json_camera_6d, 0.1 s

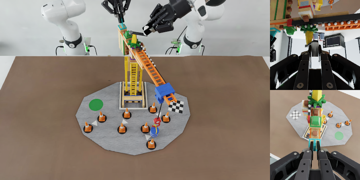R -60 -300 824, 21 88 42, -89 35 -29, 10. L 44 -221 708, -79 49 37, 22 80 -56, 17. Camera 890, 3 -59 -81
{"right": {"position": [-0.060, -0.300, 0.824], "rotation": [0.400, 0.311, -0.862, -0.892, 0.349, -0.288], "gripper": 0.010}, "left": {"position": [0.044, -0.221, 0.708], "rotation": [0.568, 0.363, 0.739, 0.224, 0.795, -0.563], "gripper": 0.017}}

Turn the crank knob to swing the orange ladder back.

{"right": {"position": [-0.072, -0.299, 0.823], "rotation": [0.437, 0.266, -0.859, -0.862, 0.397, -0.315], "gripper": 0.010}, "left": {"position": [0.049, -0.231, 0.716], "rotation": [0.568, 0.361, 0.740, 0.231, 0.793, -0.564], "gripper": 0.006}}
